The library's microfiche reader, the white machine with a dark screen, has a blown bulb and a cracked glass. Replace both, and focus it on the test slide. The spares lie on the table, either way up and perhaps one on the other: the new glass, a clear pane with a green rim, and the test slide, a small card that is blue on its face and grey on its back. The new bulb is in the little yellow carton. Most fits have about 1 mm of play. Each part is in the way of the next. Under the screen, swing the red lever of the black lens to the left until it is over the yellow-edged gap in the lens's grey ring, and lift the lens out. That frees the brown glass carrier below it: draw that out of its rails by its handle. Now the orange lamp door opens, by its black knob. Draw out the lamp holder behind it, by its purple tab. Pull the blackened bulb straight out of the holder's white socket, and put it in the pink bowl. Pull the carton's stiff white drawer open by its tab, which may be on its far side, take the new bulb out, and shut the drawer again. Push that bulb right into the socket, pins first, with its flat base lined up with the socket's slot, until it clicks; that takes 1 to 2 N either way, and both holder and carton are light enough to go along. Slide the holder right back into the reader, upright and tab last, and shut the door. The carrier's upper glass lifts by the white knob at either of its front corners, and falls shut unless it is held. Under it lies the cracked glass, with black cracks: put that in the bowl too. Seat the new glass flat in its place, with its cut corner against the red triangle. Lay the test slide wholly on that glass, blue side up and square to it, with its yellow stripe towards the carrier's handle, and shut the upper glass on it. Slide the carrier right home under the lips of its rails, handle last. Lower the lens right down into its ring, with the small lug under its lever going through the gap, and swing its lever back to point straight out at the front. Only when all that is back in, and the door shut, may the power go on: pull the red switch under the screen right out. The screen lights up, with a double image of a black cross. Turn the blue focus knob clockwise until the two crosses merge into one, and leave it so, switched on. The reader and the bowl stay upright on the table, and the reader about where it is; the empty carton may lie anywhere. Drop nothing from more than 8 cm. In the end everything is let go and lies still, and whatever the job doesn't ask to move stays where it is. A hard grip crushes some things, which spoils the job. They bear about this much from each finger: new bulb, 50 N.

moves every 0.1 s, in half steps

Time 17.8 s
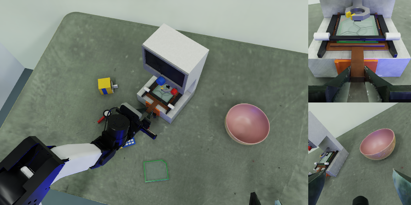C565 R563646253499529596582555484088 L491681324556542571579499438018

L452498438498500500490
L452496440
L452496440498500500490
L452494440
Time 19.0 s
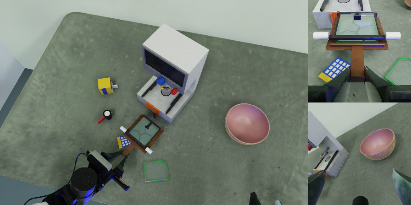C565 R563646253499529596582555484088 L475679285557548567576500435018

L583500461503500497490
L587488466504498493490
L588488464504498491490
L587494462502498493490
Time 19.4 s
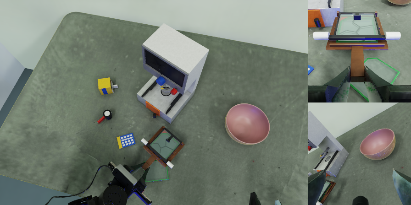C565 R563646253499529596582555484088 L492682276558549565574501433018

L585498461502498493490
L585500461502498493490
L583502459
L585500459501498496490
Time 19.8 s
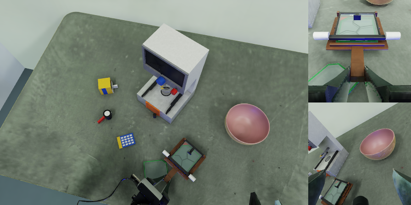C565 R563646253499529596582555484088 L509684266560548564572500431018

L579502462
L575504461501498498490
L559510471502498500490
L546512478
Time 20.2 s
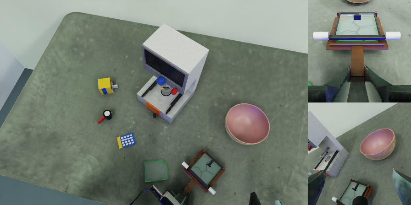C565 R563646253499529596582555484088 L523688258561549562571500429018

L523522494
L509530502503496497490
L503524505503496495490
L503512505502496493490
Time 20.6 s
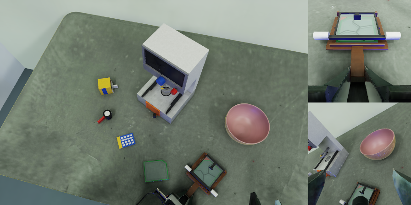C565 R563646253499529596582555484088 L525693257561549562571500430018

L499506504
L497504503
L494504501
L494504501
L496504501
L497506503
L495504503
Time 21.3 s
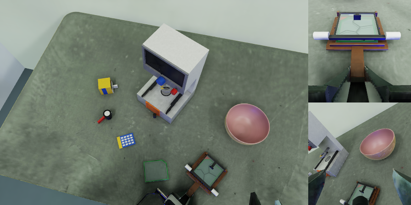C565 R563646253499529596582555484088 L525693258562547563572499430018

L496504501
L496504501
L496504501
L496504501
L496504501
L496504501
L496504501
L496504501
L496504501
L496504501
L496504501
L498504500
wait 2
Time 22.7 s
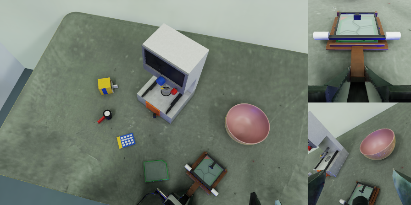C565 R563646253499529596582555484088 L525693258561547563572499431018

L498502500500500502517
L498502500500500500517
L500500500500500500513
L506500492
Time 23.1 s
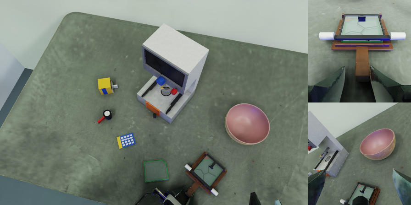C565 R563646253499529596582555484088 L524693259559547566574501433033

L499474486
L491446482
L476440518494500501493
L471444557492496500493
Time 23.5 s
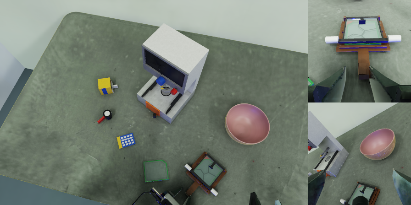C565 R563646253499529596582555484088 L520688260559552562572501431029

L459464586490494502500
L459474592491496504500
L462476596491496504500
L464474595491498504500
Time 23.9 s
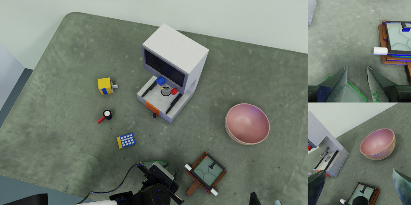C565 R563646253499529596582555484088 L510686278551562560576501435027

L466474595491498504500
L468470596491498504500
L467472599493498504500
L465472599493500504500
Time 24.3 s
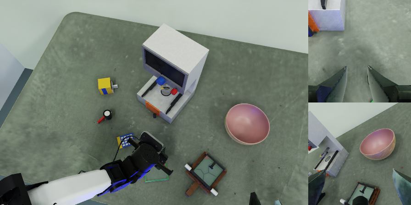C565 R563646253499529596582555484088 L500685297545571555578499437027

L465472601493500506500
L465474601493500506500
L471478585495500505500
L478478569497500505500
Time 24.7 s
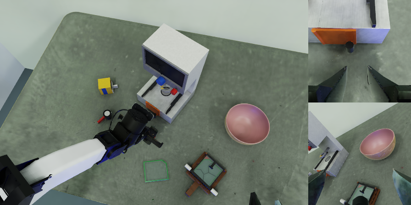C565 R563646253499529596582555484088 L492684314539578550580499439027

L495480540
L505480519505502497500
L511480510507502496500
L513478511509502494500
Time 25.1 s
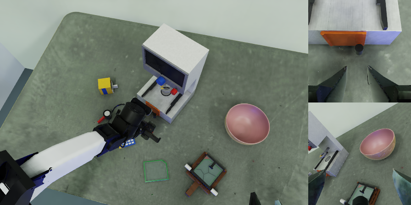C565 R563646253499529596582555484088 L491684316537580547579499439027

L511478512509500494500
L512478514509500494500
L511482510507500496500
L508486506505500497500
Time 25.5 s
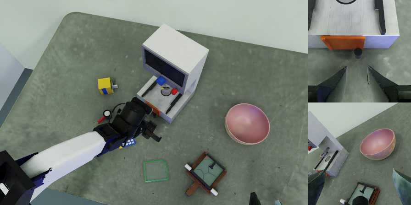C565 R563646253499529596582555484088 L492683317539578549579499439027

L503488505
L501492506
L499498504
hold
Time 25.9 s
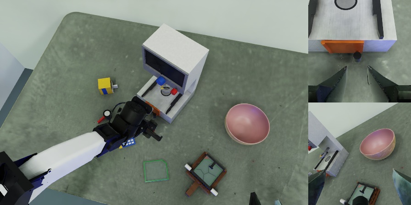C565 R563646253499529596582555484088 L492681318540577550579499439027

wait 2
L507516511
L515530521
L521540526
L521540526
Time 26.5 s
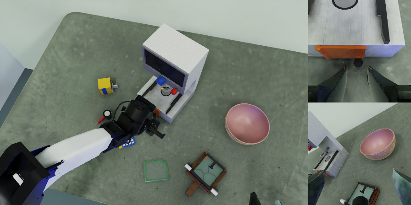C565 R563646253499529596582555484088 L495687322539577550579499439027

L514522517
L506508507
hold
L500504500
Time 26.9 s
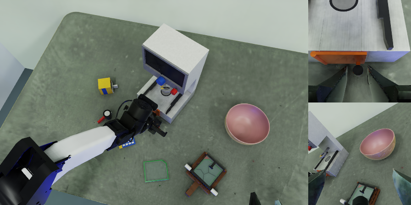C565 R563646253499529596582555484088 L497688323540577551579499439027

L500504498
L500504498
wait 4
L500502500500502500483
L500502500500502500483
L500500498500502500492
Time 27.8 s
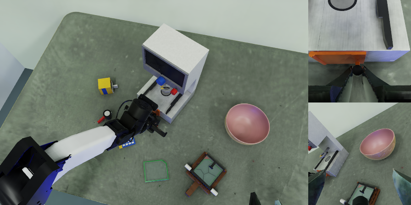C565 R563646253499529596582555484088 L497689323540577550579499438013

L498500500
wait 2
L488500495500516502500
L479502489500532502500
L472502486500542502500
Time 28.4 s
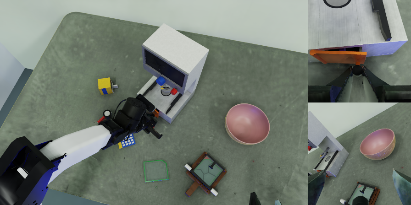C565 R563646253499529596582555484088 L495689322547576544570499428013

L470500489500544502500
L469502491501544504500
L468502494501544504500
L468502497501544504500
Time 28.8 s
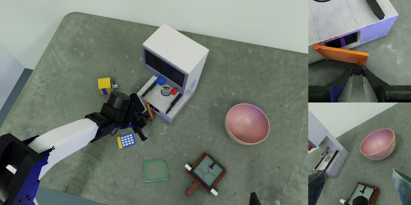C565 R563646253499529596582555484088 L489689321558576529546499411013

L469500499501544504500
L472500503500546502500
L472500505500546502500
L473500509500546502500
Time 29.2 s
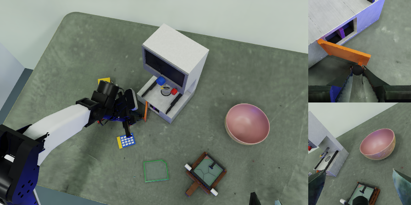C565 R563646253499529596582555484088 L483689322563577512519499402013

L474500511500544502500
L477500514500544502500
L479500515500546500500
L483500514502546500500
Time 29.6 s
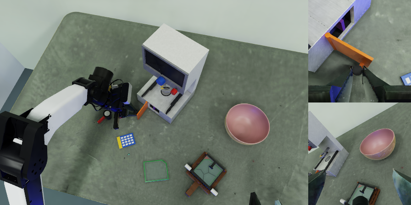C565 R563646253499529596582555484088 L478689326563578494492499400013

L487500514501548498500
L491500513498548499500
L493500512498548499500
L498500499498532499500
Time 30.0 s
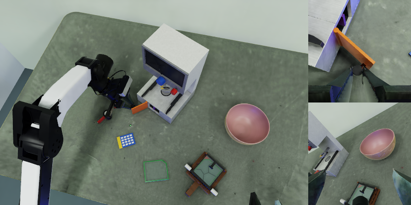C565 R563646253499529596582555484088 L476689331559578478465500406013

L501500485498516499500
L501500487496506499500
L502500491
L502500491
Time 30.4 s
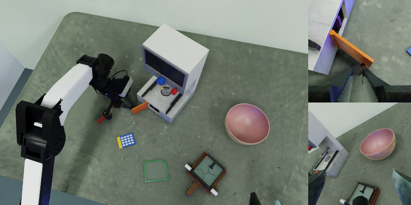C565 R563646253499529596582555484088 L476689331558578476461501408013

L502500491
L502500491
L501500494
L501500496
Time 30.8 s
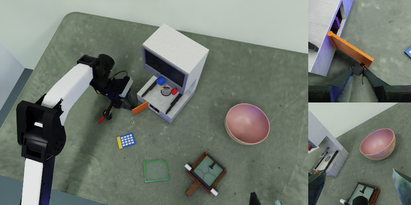C565 R563646253499529596582555484088 L476689330558577475461500408013

hold
hold
hold
L500500498500500500514
L500500498500500500514
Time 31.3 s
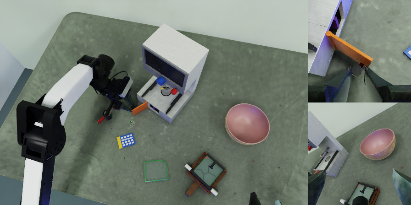C565 R563646253499529596582555484088 L476689330558577474461499408022

L500500500500500500508
L500498502
L487470507
L476442512
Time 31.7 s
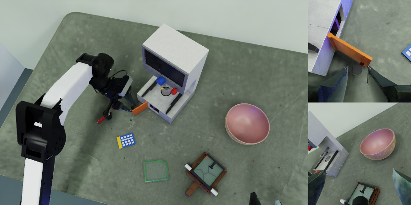C565 R563646253499529596582555484088 L475685330558577474460499408026

L480416509501490496493
L492402500502480491493
L517422492505456478500
L530452489507436469500
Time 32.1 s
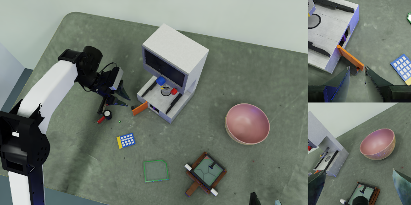C565 R563646253499529596582555484088 L474672328567573486478501402020

L541480498512424466500
L548486505516422463500
L549496508515420461500
L546502509515420461500
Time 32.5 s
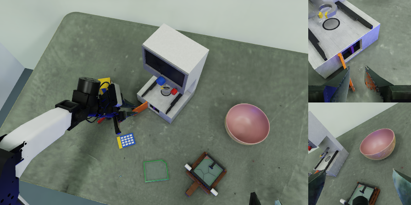C565 R563646253499529596582555484088 L482676322577559525527506404020

L540510511517418461500
L536512512519416460500
L528512514517422461500
L518514514516428463500
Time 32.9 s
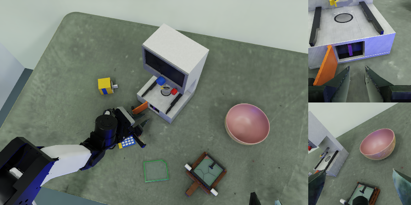C565 R563646253499529596582555484088 L489685320565544562568503427020

L504494517514454474500
L496476517510478483500
L494470516508492490500
L494482510505494495500
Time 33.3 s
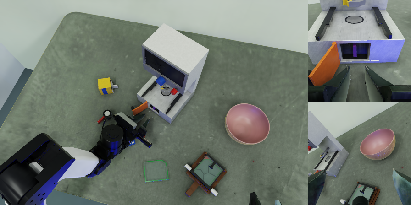C565 R563646253499529596582555484088 L490686321559537571577500436020

L496482509505496495500
L498482509507496494500
L498486507505496497500
L499490502
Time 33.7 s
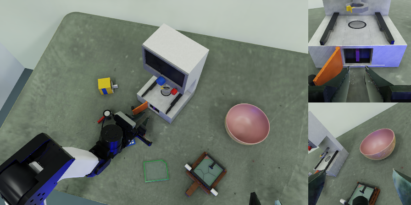C565 R563646253499529596582555484088 L489684322559534573578500438020

hold
hold
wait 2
L512508514
L521514528
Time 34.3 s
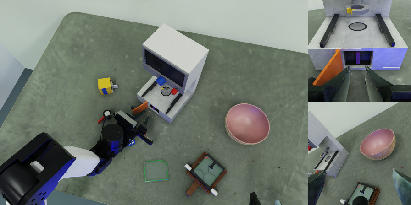C565 R563646253499529596582555484088 L491684324559534574578500438020

L524518531
L521518528496500501500
L518518524
L517518520
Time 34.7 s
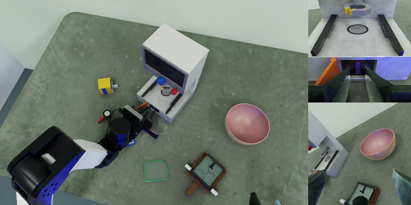C565 R563646253499529596582555484088 L495686329558534574579499438020

L515518519
L515516521
L509512512
L503508503
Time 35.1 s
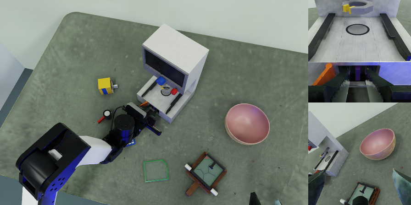C565 R563646253499529596582555484088 L497688332558534574579499438020

L500506502
L500506502
L500506502
L500506500
L500504500
hold
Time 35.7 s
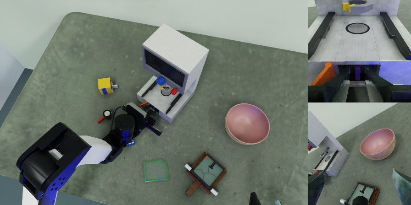C565 R563646253499529596582555484088 L497688332558535573579499438020

hold
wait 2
R464516521496472484460 L500500500500500500481
R426530543492444469460 L500500500500500500481
R404536554490426461473 L500500500500500500494
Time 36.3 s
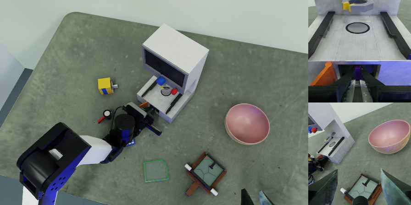C565 R555651258482536591590545500052 L497688332558535573578499438006

R402530555496424460492 L500500500500500500495
R404524554498424459500 L500500500500500500495
R404522554500424459500 L500500500500500500495
R404526554498424459500
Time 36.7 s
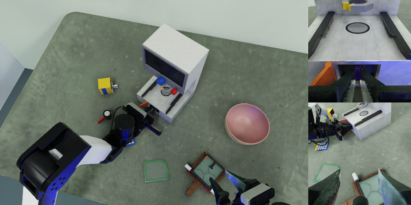C565 R537658269452551572588522543048 L497688332558535573578499438006

R406532552496424460500
R407536548494424460500 L482500478
R408540543492424461500 L464500453
R409544541490422459500 L455498441
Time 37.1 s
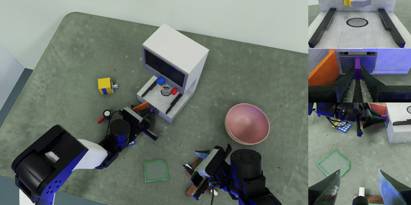C565 R519664280439568542561505579048 L493688326559535573578499438006

R413546538488422460500 L453496442
R428542526488434466500 L453496442
R444538516489446472500 L453494444
R474526504492470483500 L457486441
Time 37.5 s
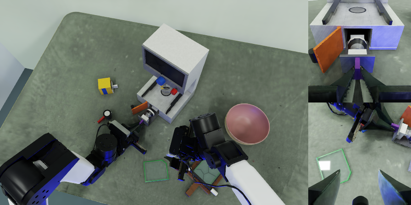C565 R505670288443581515526500597048 L484689315558536573578499438006

R494516493494488491500 L456480439
R502508493495498497500 L477470440502520500495
R501508496 L498460443505540497495
R501508496 L525464449505564497495
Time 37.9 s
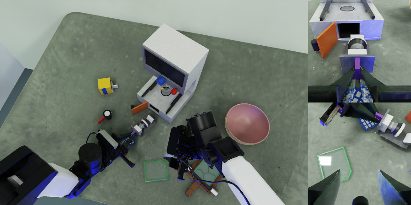C565 R505670288445582513523500597048 L479685304569537563568498427006

R499508496 L536478454504576499495
R499506496 L542482455504584499495
R499504496 L542482453504586499495
L540484451501582498495
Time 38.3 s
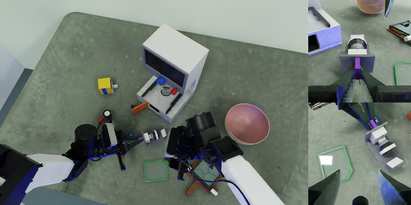C565 R505671287445583512523501597048 L486682298591536522525497403006

L535486450501580498495
L529490452500574498495
L525492451500570498495
L513494462500544498495
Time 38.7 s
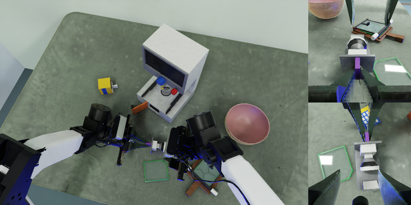C565 R505671287445583512523501597048 L491680292591537483482497402006

L503496470499520496495
L501494485499508496495
L502490491501504494495
L502490491499504494495
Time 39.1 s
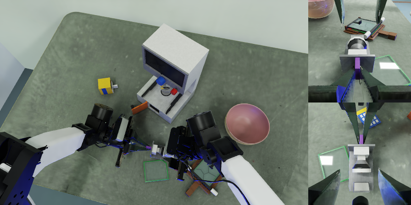C565 R505671287445582512523502597048 L491681291590537478478498403006

L502488493499504494495
L503490495
L501494498
L501496498
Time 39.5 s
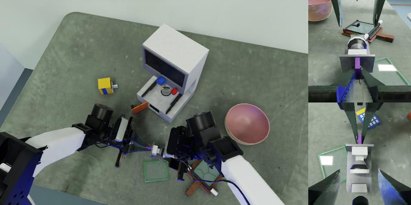C565 R505671287445582512523502597048 L491680290591535477477497403006

hold
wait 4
R496518501498500499500
R490536502
R489540505500500498500
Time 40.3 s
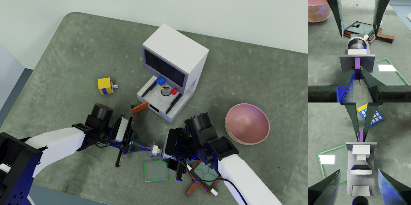C565 R504676287445583509523504597048 L492680290591535477476497403006

R491532506
R492524510
R494526510
R498516509
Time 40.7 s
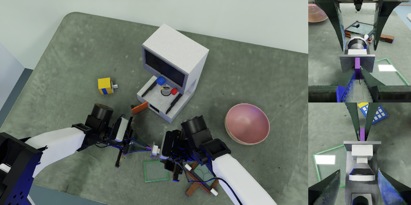C565 R503681287445583509523504597048 L492680290591535477476497403006

R499506506
R502498508
R501498506
R501498506
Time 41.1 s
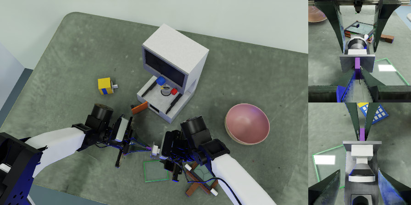C565 R502681287445583509523504597048 L492680290591535477476497403006

R501498506
R501498506
R501498504
hold
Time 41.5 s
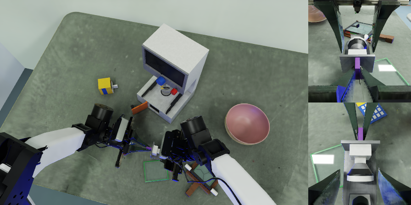C565 R503681287446583510523503597048 L492680290591535477476497403006

hold
hold
R500500500500500498460
R500500500500500498460
R500500500500500500467
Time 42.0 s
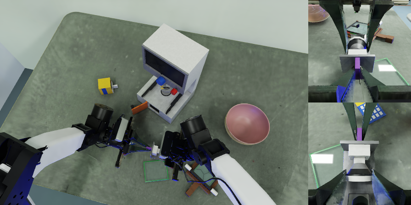C565 R503681288446584511523503597032 L492680290591535477476497403006

R500500498498500500470
R500500498498500500470
R500500498498500500470
R507500496
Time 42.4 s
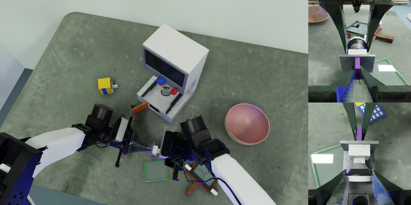C565 R503681288446584511523503597032 L492680290591535477476497403006

R517500496
R523500492
R529502493
R517496494
